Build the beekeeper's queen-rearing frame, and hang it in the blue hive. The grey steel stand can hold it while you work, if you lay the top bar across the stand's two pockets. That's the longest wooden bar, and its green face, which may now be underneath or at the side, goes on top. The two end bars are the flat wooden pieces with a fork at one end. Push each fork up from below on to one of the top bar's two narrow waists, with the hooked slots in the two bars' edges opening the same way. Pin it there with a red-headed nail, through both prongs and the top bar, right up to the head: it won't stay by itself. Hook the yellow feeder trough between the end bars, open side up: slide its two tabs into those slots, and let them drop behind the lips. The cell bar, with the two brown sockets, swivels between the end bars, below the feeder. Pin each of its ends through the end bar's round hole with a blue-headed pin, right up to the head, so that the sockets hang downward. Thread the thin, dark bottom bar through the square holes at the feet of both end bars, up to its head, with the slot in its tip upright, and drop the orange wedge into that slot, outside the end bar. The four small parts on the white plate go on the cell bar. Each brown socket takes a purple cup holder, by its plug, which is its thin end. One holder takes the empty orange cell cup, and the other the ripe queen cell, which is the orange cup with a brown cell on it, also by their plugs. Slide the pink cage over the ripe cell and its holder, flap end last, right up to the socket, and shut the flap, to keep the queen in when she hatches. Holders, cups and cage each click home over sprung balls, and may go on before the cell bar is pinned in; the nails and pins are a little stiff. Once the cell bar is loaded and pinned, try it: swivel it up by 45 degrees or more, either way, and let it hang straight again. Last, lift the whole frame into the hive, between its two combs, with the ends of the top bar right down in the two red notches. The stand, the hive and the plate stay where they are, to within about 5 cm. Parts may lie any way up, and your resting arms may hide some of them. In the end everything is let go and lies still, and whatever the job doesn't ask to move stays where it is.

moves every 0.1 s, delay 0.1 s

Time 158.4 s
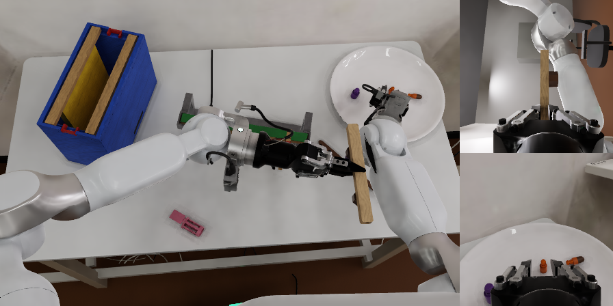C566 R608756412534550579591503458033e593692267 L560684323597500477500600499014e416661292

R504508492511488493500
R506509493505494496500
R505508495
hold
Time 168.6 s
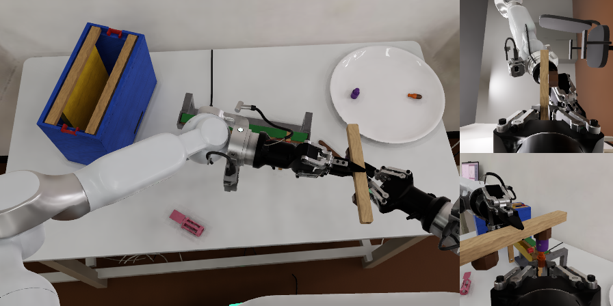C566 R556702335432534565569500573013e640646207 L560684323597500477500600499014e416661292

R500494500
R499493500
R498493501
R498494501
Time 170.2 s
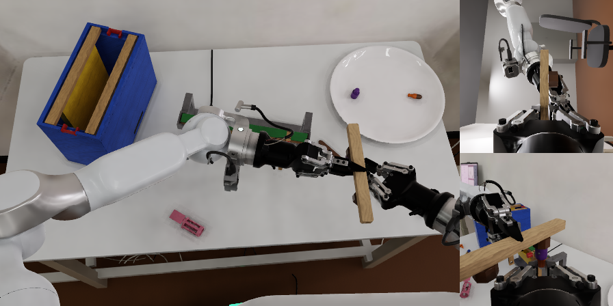C566 R556699335432535564569500573013e640646207 L560684323597500477500600499014e416661292

R498495501
R498495501
R498495501
R498494501
R500500500500500500490
R500500500 L500502499
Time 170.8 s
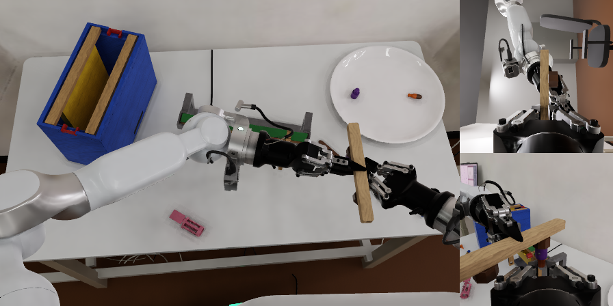C566 R556698335432535564569501572013e640646207 L560684323597499477500600499014e416661292

L500502499
L500502499
L500502499
L500502499
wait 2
R500500500500500500516
R500500500500500500516
R500500500500500500513
R501503500 L500494502
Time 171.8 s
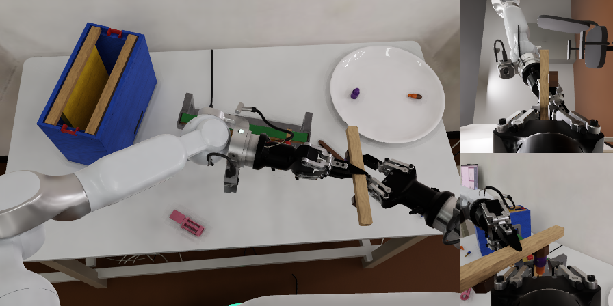C566 R555698335432534565569501573026e640646207 L560686322597501477499600499014e416662292

R501503500 L500493502
R501502499 L500494502
R501502500 L500497501
hold
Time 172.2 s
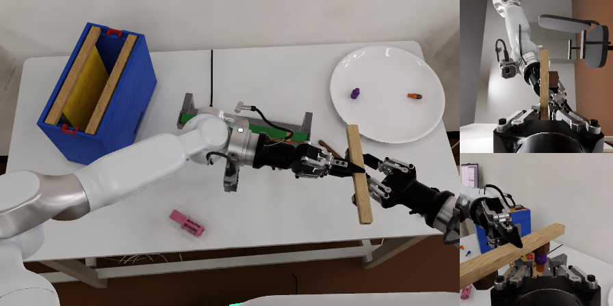C566 R555698335432535564569501573028e640646207 L560685323597500477500600499014e416661292

hold
hold
hold
R510495491
R519490482
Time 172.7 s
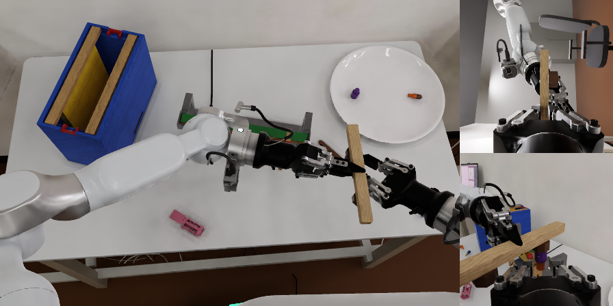C566 R556698335432535564569500573028e640646206 L560685323597500477500600499014e416661292

R524503494501503504505
R526516510501506508505
R521520512500505507500
R515518516501504506500
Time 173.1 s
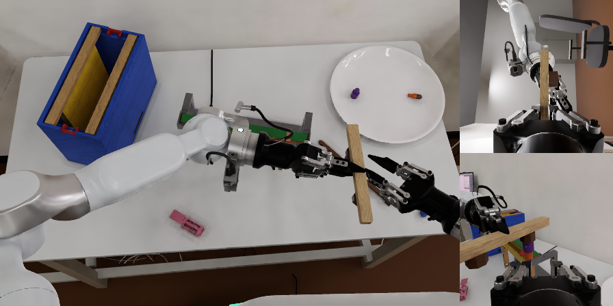C566 R565699335432529568572504570032e638649201 L560685323597500477500600499014e416661292

R513520522501504507500
R515523526501505508500
R509513519501503505500
R507512520501503503500
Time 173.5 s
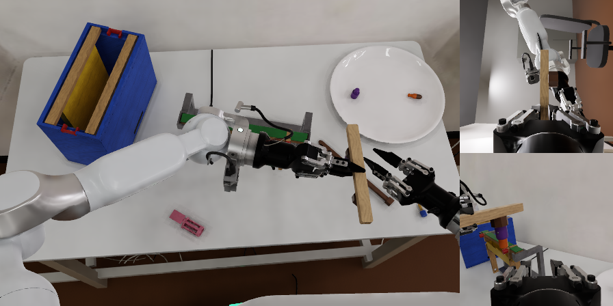C566 R570708342434523572575510565033e637655208 L560685323597500477500600499014e416661292

R508516524501504503500
R511521528500505504500
R506512519500503503500
R505511520499504500500
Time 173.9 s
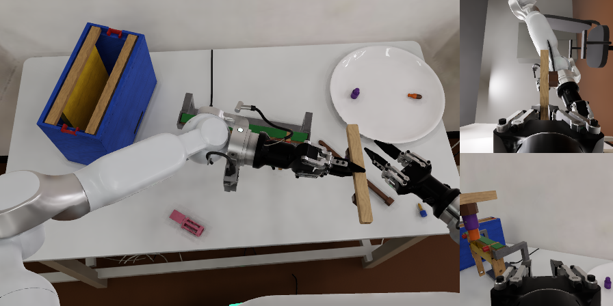C566 R574715351437520575578513561033e634665212 L560685323597500477500600499014e416661292

R506517525498504498500
R507520529498505498500
R504511521499503499500
R502511521498503499500
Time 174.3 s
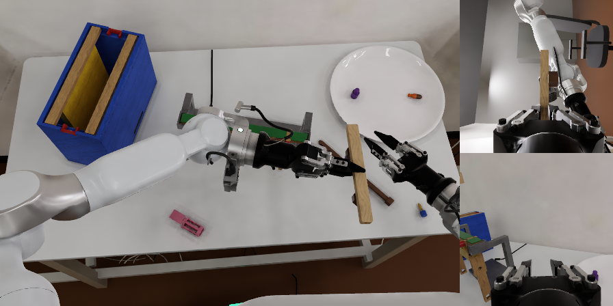C566 R577722360442524578582513556033e630672218 L560685323597500477500600499014e416661292

R505518526497504497500
R505520530497505497500
R502511521498503499500
R502510521498503498500
